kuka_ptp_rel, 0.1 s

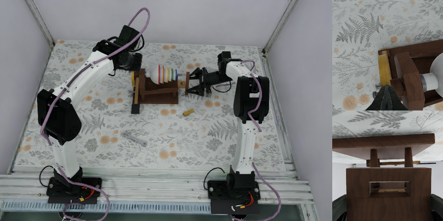R joints 2 132 99 -50 -61 99, 449 -140 80, 3 88 -47, -100 4 1, 72. L joints -29 109 107 -54 -11 -16, 445 104 216, 56 -9 -82, -16 -99 0, 0. Camera -188 -18 956, 49 -2 -87, 1 -100 3

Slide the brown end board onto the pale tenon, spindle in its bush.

R: PTP_REL {A1 -0.61, A2 0.14, A3 0.30, A4 -0.80, A5 0.09, A6 -0.37}
R: GRIP(44.5)
L: PTP_REL {A1 0.06, A2 0.23, A3 1.04, A4 -0.88, A5 0.17, A6 -0.08}
